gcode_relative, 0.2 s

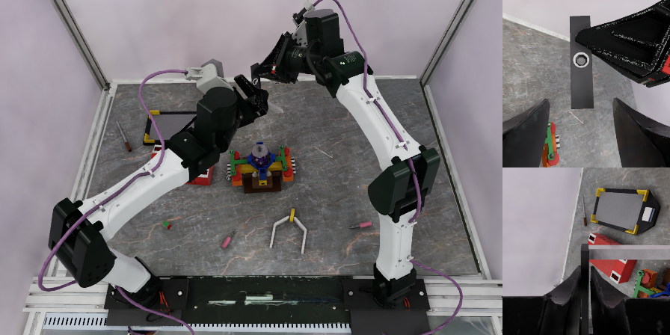R 463 8 339, 56 72 -41, 21 -60 -77, 7. L 386 25 324, 94 -27 -19, -10 -79 61, 60. Camera -172 6 956, 50 3 -86, 1 -100 -3

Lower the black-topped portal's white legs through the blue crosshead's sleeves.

T1 G91 G1 X-0.2 Y-0.1 Z0.4 A0.0 B0.0 C0.0 S0.0
T2 G91 G1 X4.9 Y-1.9 Z-2.0 A0.3 B0.3 C0.4 S59.6
